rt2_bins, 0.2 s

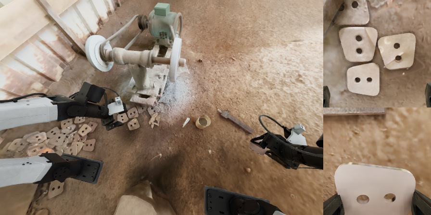R 221 -449 114, 21 14 -97, -54 -81 -23, 69. L 262 224 119, 22 -22 -95, -85 -52 -8, 98. Camera 135 -74 601, 39 15 -91, 17 -98 -9

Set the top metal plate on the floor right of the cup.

0 126 108 117 119 144 133 125 128 140 115 144 139 129 1
